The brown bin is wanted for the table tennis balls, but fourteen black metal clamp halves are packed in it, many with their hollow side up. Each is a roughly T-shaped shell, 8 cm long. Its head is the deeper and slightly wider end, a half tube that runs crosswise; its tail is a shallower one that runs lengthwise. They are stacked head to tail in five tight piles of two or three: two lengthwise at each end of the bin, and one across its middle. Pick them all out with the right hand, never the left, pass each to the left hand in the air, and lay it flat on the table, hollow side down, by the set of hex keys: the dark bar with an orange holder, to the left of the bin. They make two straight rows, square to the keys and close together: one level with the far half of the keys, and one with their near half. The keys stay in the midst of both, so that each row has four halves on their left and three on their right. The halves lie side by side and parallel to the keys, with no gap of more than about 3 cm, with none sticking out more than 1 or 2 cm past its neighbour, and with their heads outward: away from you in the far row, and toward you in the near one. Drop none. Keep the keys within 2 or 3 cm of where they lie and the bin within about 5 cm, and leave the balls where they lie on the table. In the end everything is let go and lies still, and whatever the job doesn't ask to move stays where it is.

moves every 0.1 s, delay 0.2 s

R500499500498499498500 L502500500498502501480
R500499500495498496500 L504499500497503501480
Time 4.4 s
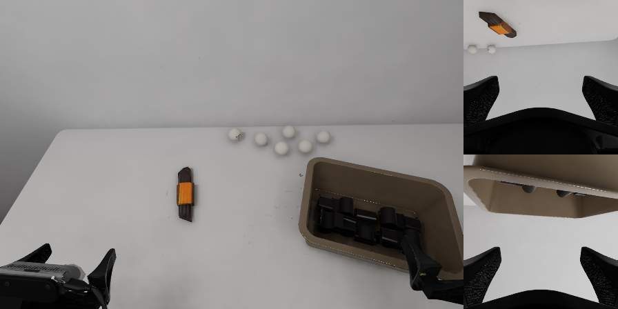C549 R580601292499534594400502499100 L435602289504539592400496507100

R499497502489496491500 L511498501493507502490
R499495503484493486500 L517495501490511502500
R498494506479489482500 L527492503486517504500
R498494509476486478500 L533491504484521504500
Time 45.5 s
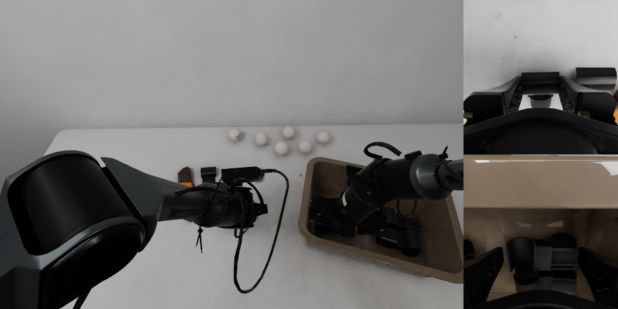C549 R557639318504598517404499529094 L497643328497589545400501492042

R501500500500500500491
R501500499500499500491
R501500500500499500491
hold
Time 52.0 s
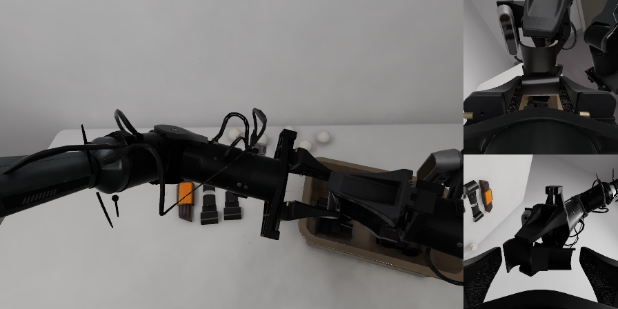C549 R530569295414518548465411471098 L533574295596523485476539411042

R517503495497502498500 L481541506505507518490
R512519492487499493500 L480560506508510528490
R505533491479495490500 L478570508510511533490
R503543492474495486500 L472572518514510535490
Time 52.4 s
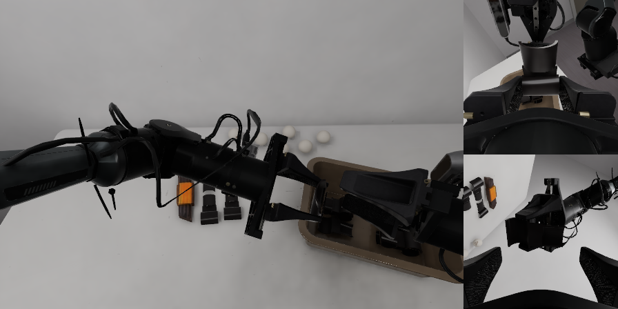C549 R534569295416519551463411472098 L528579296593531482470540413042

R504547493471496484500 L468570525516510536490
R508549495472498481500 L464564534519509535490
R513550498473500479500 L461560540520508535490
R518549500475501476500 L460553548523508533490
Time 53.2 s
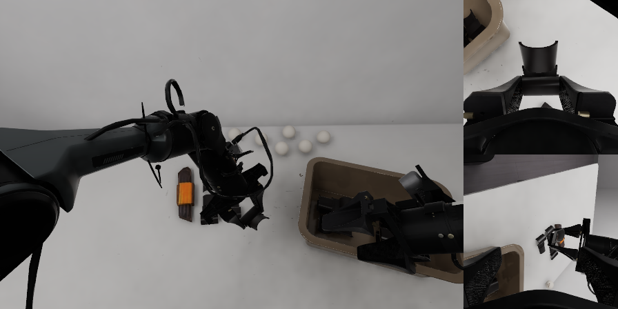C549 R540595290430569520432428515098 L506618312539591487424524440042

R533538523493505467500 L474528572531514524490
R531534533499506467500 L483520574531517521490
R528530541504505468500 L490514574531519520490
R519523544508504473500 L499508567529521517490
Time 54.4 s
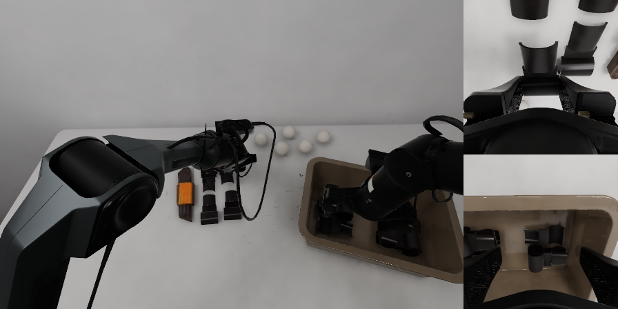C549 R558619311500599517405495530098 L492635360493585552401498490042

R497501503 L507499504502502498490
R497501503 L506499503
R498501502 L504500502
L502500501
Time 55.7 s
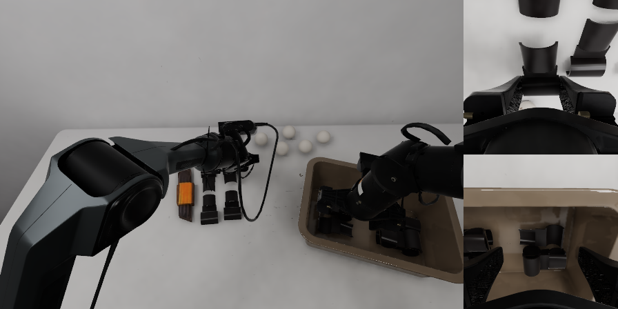C549 R557627314502598518404497528094 L494638361496584554400500492042

R502531504 L499510502
R502522502 L499506502
R503512500 L499503502
R503506499 L498502501
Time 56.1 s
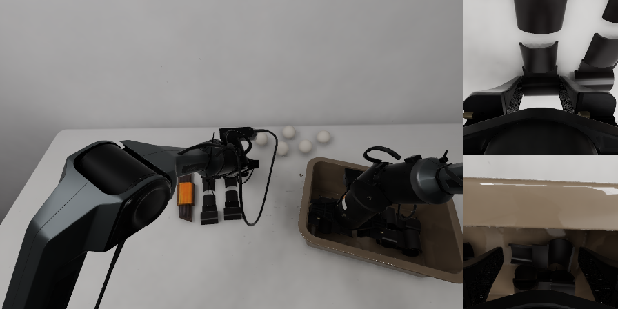C549 R557640316503598517403499526094 L494642362496584554400500493042

R502502498 L498502501
R502501498 L498502500
R502501498 L498502500
R502501498 L498502500
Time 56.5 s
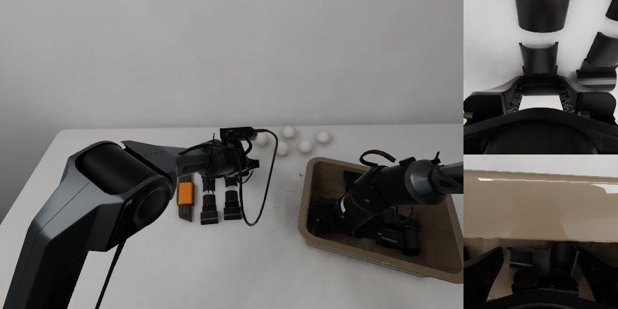C549 R557642317503598517403499526094 L495643362496584554400500493042

R502501498 L498502500
R502501498 L498502500
R502501499 L498502500
L498502500
L498502500
L498501500
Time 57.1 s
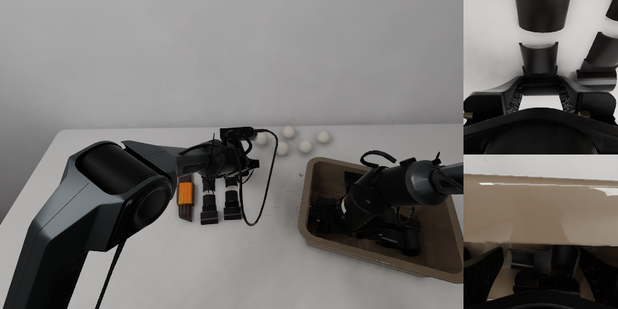C549 R557643316503598517403499526094 L495643362496584554400500493042

L498501500
L498501500
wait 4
R500500499500500500477 L499501500500500501514
R500500499500500500477 L499501500500500501508
R500500500500500500489
R500500499500500500492 L501498499
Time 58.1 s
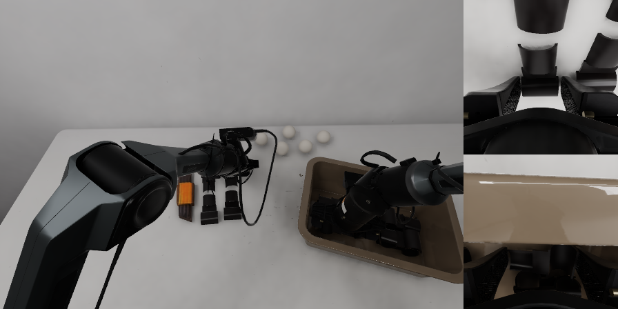C549 R557643316504598517404499526080 L494643362496584554400500493050

R500500500500500500492 L501498499
R500500500500500500492 L501498499
L502499499
R500495499 L502496498
R500491498 L502494497
R500476496 L502484490
R499462495 L502473483500500499500
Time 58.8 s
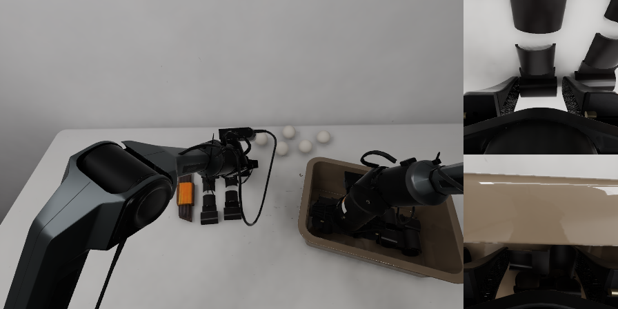C549 R557643316503598517404499527079 L494643363496584554400500492051

R496445488499499502490 L496466467493492495500
R494434482498499504490 L490466454487485490500
R482437468495496515490 L488474443479480485540
R473447455492492524490 L490481438475478483540
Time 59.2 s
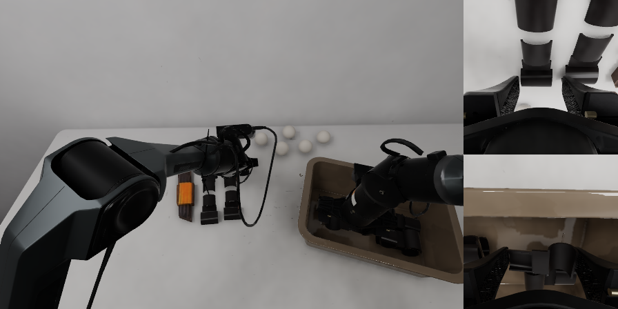C549 R558631313503599517404498528079 L493636356495586551401502487051

R463454453494489532490 L498483436473479480528
R458457456497488536490 L504481436473480478509
R456455466503487536490 L515474437474483475500
R456453473508487536490 L522469438474485473500
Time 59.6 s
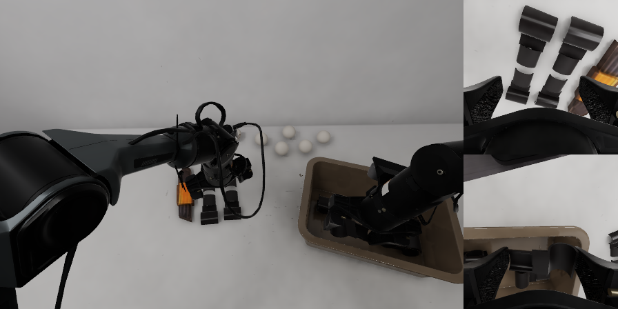C549 R550613300477597509406475523079 L490629336502597525409512461092

R459452482515488535490 L529461442475487470500
R462451488519490534490 L533456445477488468500
R468450495523493532490 L536447450479490466500
R474449500526495531490 L538441454481491465500
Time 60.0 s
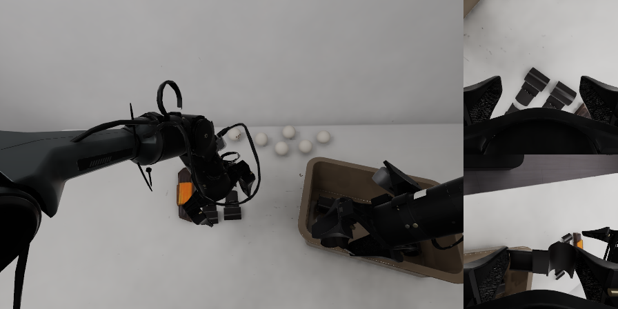C549 R537600292440579512421439509079 L496619317528596499423522440093

R482447505530499528490 L537433461483492463500
R487446507532502526490 L535428465485493462500
R494449509531505522490 L530422472488493461500
R500452510529506519490 L526418477490493460500
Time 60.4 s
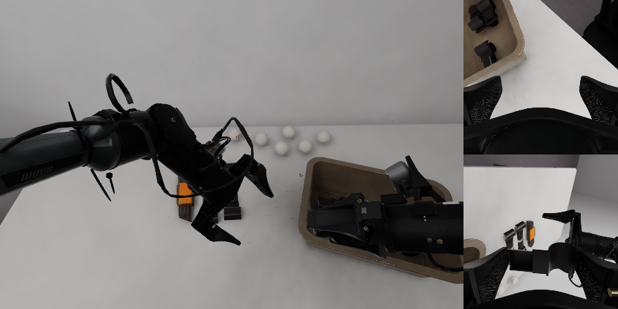C549 R530588291420554526442419491079 L506603304558580487440532427093

R502462508523505513490 L519420483493494462500
R502470504517504509490 L514423487495494464500
R500480501511501506490 L514438492498495471500
R499487500507500503490 L515452495499496477500
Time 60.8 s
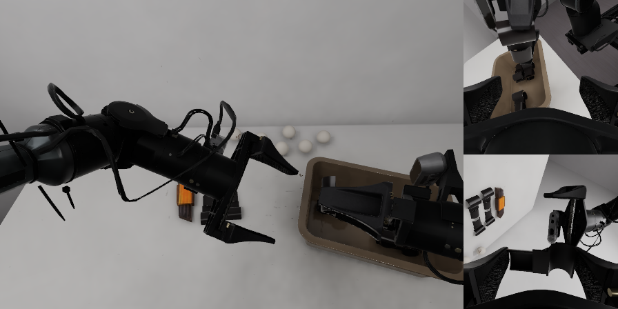C549 R530574295415525546458415469079 L516576295589543485465542416093

R499490499505499502490 L522472496500497486500
R498491498504498502490 L528485494500499491500
R498491498504498502490 L528495495501499495500
R498490497504498502490 L525499499501498497500
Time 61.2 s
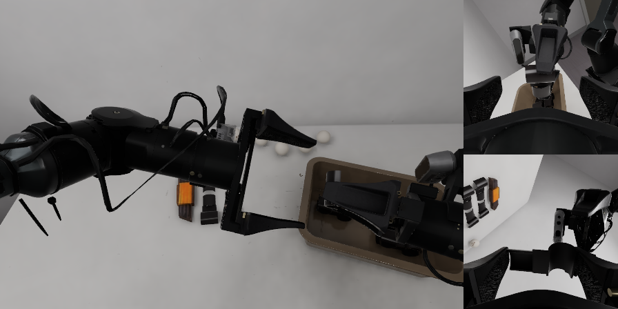C549 R530573296415521548459415466079 L521563293597522488479546414093

R498492498503499501490 L516499502
R499494499 L509498503
R499496500 L505497503
R500497501 L503497503
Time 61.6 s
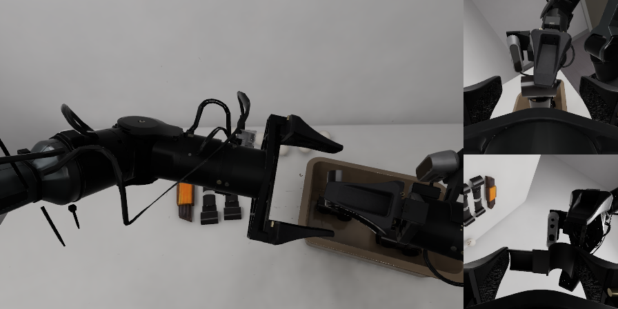C549 R530571295414519548461416463079 L528563292597520488480546414093

R500498501 L503497503
L503497503
L502498502
L501498501
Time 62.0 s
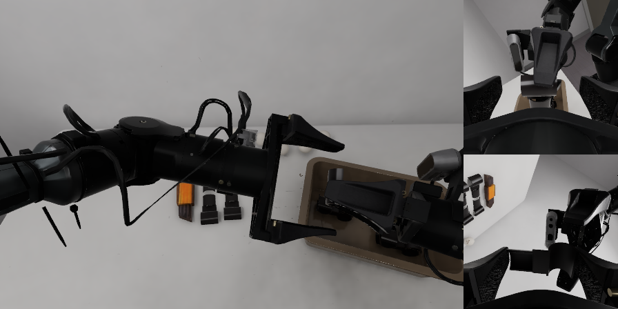C549 R530571295414519548461416463079 L528563292597520489481547414093

hold
hold
hold
hold
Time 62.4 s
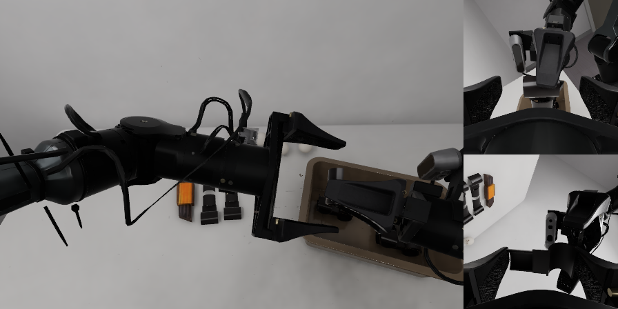C549 R530570295414518548461416462079 L529563292598519490482547414093

L500500500500500500460
L500500500500500500460
L500500500500500500460
L500500500500500500476
L500500500500500500489
